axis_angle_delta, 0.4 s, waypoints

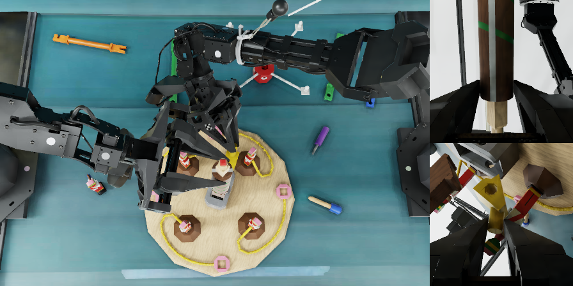R 37 -25 95, -73 -36 -58, 68 -40 -61, 14. L -46 4 241, -14 -92 -36, 99 -16 1, 29. Camera -160 12 775, 28 -1 -96, 0 -100 1

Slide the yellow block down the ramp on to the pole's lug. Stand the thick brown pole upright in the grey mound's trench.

right position: 0.1 0.0 0.1; rotation: 0.88 -0.30 -0.36 0.6; gripper: 0.0
left position: -0.2 0.0 -0.9; rotation: -0.58 0.58 0.57 0.9; gripper: 1.8
